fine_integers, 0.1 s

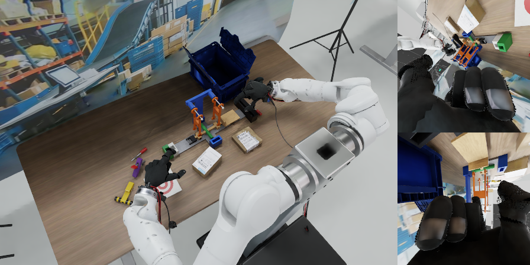R 434 -180 133, -16 81 -57, -81 -43 -40, 42, tips -22 -114 193, -18 -174 194, -19 -128 102, 4 -122 105, 16 -120 95. L 317 254 216, -14 -93 -33, 98 -17 8, 68, tips -39 94 196, -38 181 201, -21 118 118, -1 114 120, 10 115 110. Camera -109 453 1187, 43 -31 -85, -58 -81 0
43410,-17983,13274,-20487,9596,7006,4223,-2250,-11383,19310,-1754,-17425,19368,-1886,-12757,10214,411,-12151,10485,1627,-12013,9480,31708,25361,21595,16188,12779,-10683,6755,-3933,9398,19629,-3784,18060,20124,-2072,11832,11846,-146,11370,12005,980,11489,11021

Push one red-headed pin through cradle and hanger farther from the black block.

42797,-20394,12456,-22614,8533,5194,3545,-1969,-11610,19246,-1529,-17137,19296,-1887,-12757,10213,409,-12151,10483,1627,-12013,9480,31702,25357,21611,16176,12786,-10694,6951,-3859,9442,19626,-3734,18004,20126,-2072,11832,11846,-144,11369,12009,983,11487,11025
